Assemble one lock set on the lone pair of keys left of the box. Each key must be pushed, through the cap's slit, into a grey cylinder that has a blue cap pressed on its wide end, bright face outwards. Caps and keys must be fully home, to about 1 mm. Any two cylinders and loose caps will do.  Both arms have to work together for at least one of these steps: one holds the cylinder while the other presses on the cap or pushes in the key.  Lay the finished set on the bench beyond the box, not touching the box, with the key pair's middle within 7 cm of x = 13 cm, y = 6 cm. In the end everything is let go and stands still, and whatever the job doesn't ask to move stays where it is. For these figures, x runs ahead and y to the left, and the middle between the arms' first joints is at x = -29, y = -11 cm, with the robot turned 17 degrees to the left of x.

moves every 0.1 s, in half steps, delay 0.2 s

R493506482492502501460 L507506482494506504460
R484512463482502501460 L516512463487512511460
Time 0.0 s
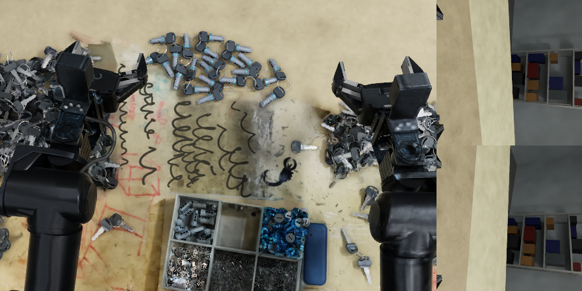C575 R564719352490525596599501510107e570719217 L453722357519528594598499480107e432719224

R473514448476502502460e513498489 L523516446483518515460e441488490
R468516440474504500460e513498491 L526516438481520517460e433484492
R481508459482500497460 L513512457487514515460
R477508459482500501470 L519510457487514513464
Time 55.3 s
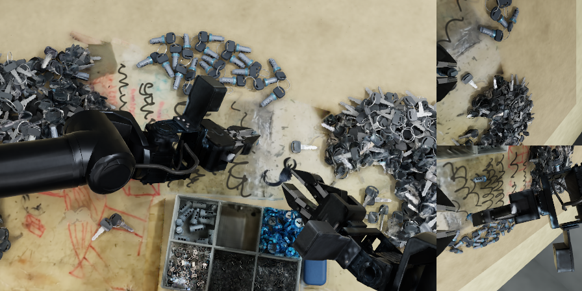C575 R531728298446550568544448573022e628669221 L514745320571562532563464431012e406672273

R541500513475484484500 L505552514524498502490
R541502513475486484500 L503564508514498501490
R541502513475486484500 L496564506506498502490
R539502512475484486500 L496554502
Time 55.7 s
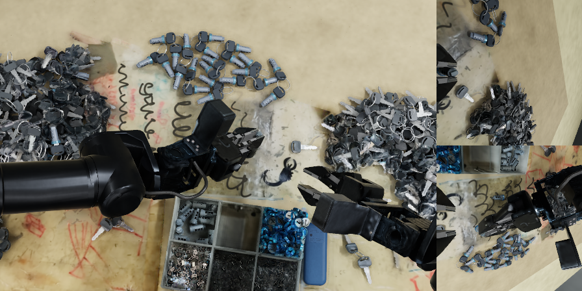C575 R538729298445568548528460588022e630663222 L517753323570556545563481425012e409679271

R523498511488492493500 L496530506e507524490
R523500511487492491500 L496518506e503518490
R530508502475486486500 L497510510
R533504510477486487500 L497506508
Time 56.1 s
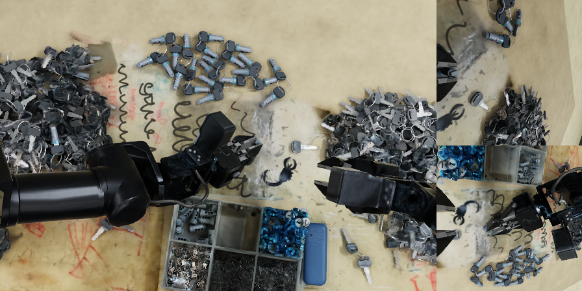C575 R544729300447579531515473595022e630662225 L517763322570556545563482425012e413684270

R525502508481488489500 L496504506
R520506505483490491500 L494504506
R510504503490496497500 L494504506
R510506503492496497500 L494502506
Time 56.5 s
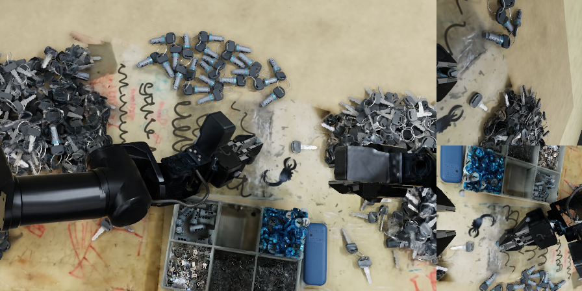C575 R549729300452587513503487599022e628663230 L517763322570555546563482425012e413685269

R514508499488494493500 L494502506
R516506501488494493500 L494502504
R516506501488492493500 L494502504
R514506501490494495500 L496502502
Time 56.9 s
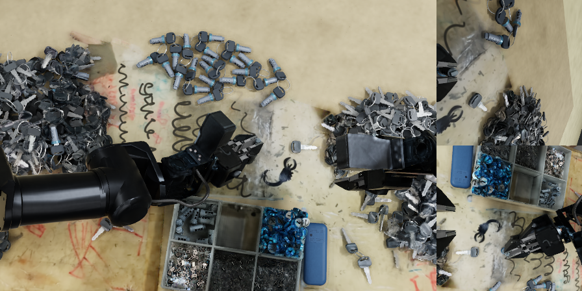C575 R552730301455589504498495600022e627664234 L517763323570555546563482425012e413686269

R506506500 L496502502
R502506498 L496502500
R502506496
R502506496
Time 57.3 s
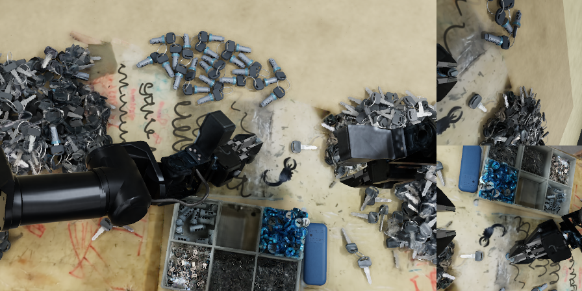C575 R554729301458591498495500600022e626664236 L517763323570555546563482425012e413686269

R502506496
R502506498
R502504498
hold
hold
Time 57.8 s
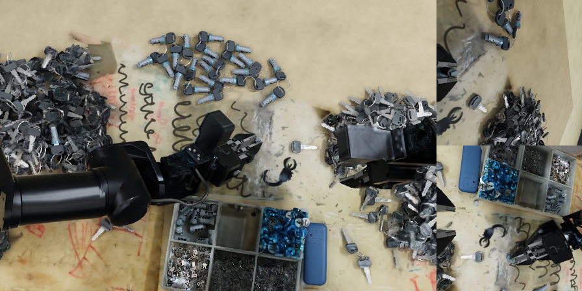C575 R554730301458591498495500600022e625664236 L517763323570555546564482425012e413686269

L500502500500500500519
L500502500500500500519
L500500500500500500514
L506494500
L506494500
L504494500
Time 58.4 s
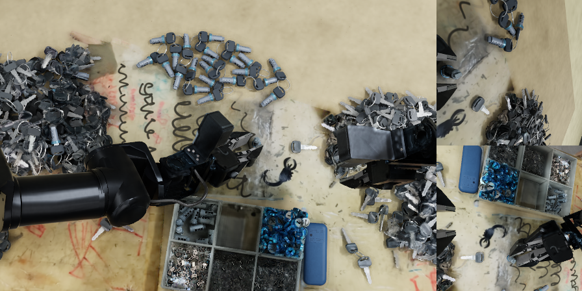C575 R554730301458591497495501600022e625664236 L516765323569555546564482425029e413685269

L504496500
L504474502
L502450502
L502430506
L502422506
L502422506
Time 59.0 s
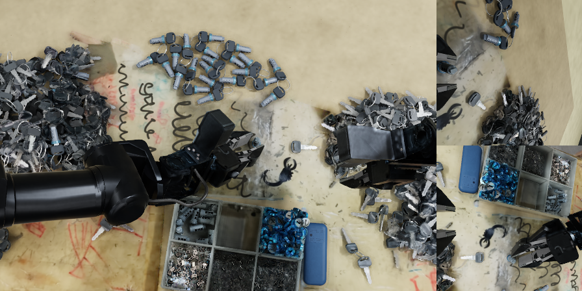C575 R554730301458591497495501600022e625664236 L516759322569556546564482425029e411683270

L486428497498500506500
L469434486493500512500
L469436486493500510500e463462492
L459460483491500515507e467470488
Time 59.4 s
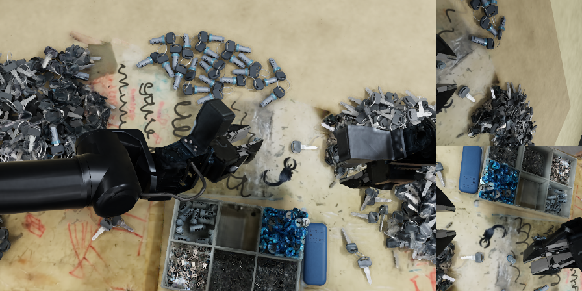C575 R554730301458591497495500600022e625664236 L513746321567560544565483426029e405675271

L448484471487500519507
L450492473489502517500
R482506505500502498500 L450492475487502517500
R464510508500506496500 L442498470485500521500
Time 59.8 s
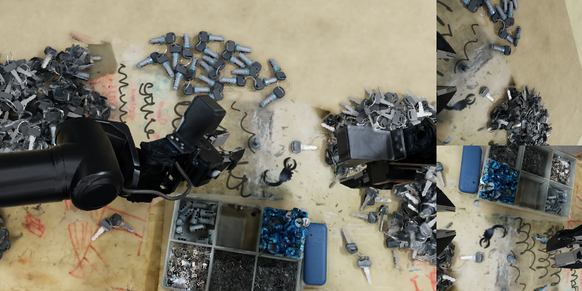C575 R554730301458591497495500600022e625664237 L504741315559572538567484427035e399668269

R456506507500504498500 L450496475489500519500
R447508511500504496500 L450498473487500519500
R435514516501506492500 L446500469485500521500
R429512515502504494500 L448498473487500519500
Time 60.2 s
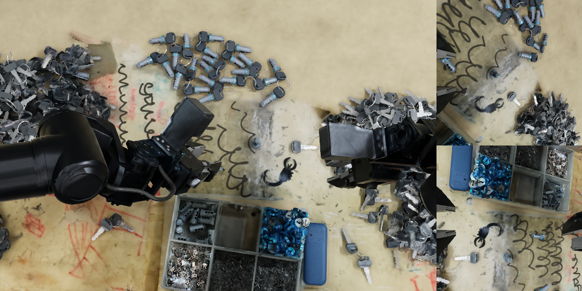C575 R548733302461592498500502600022e622668242 L493741308548583529569486429035e395663268

R429510513500504494500 L450498473487500519500
R429514517500508494500 L444500469487502521500
R431512516502506494500 L448498471487502519500e494494494
R431514514500506494500 L448498471487500519500e494496496
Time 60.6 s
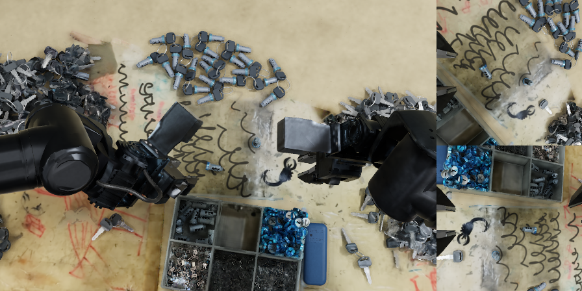C575 R535736305466594500506502600022e612674252 L481742301534592519570488430035e393659267

R429514517500508494500 L446500471485498519500
R431512516500506494500 L446502473485500519500
R431514514500506494500 L446502475487500521500
R429516517501508492500 L442502472485500523500
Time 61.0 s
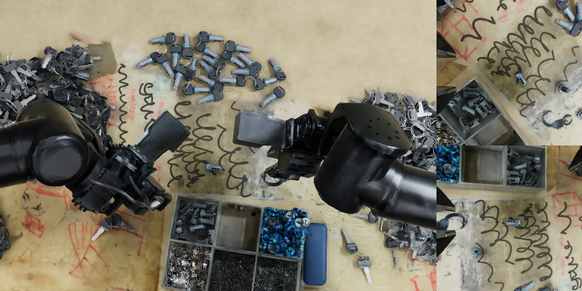C575 R522740307471596501512502599022e598679262 L470742293521598508571491430035e392657267

R433514514500506494500 L448502473487500519500
R441522512500504496500 L446502473487500521500
R449532513502506494500 L440502468483500523500
R456532507500506494500 L448502473487500519500
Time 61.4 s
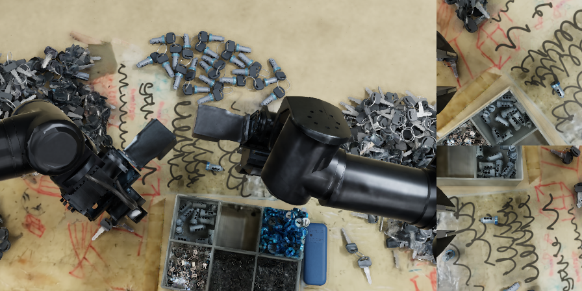C575 R510744310476597503517501599022e583683268 L458743287505600497572495431035e392654267

R472536502 L452508475489500519500
R486540501 L452514475487500519500
R494538498 L459516479487500515500
R494526498 L471510486493500510500
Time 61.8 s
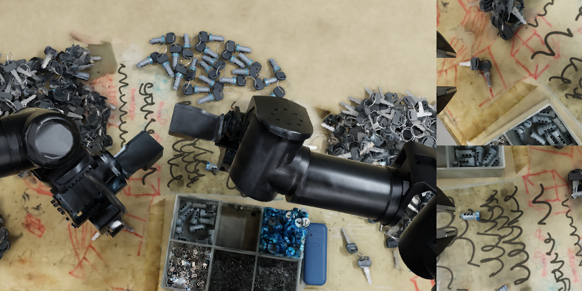C575 R503751312480598504520500598022e573686270 L447744280490599487572498431035e392653268

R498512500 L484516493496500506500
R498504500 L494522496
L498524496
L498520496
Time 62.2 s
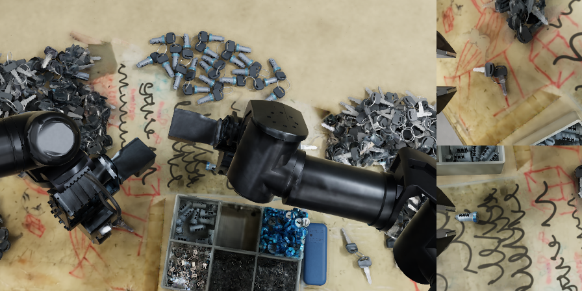C575 R502755312480598504520501598022e572688268 L442747278484597482572500431035e393654268

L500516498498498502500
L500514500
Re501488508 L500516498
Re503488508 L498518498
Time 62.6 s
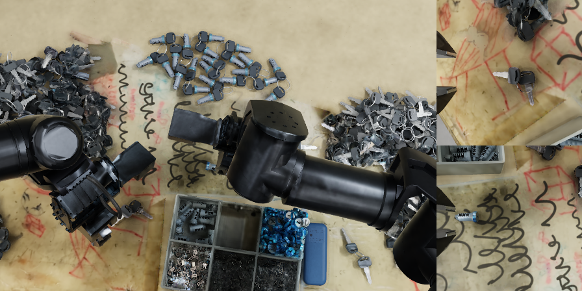C575 R502755312480598504520501598022e572688269 L441750277483597481573500431035e394656269

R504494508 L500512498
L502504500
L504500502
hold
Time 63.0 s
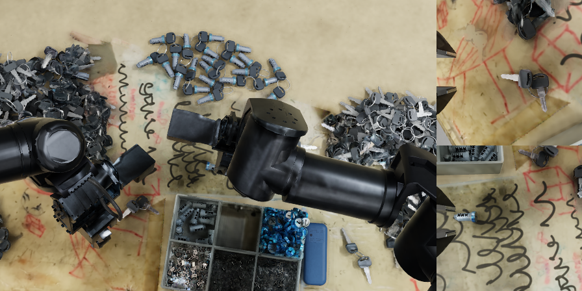C575 R502755312480598504520500598022e572687269 L441753276482597481573500431035e394657269

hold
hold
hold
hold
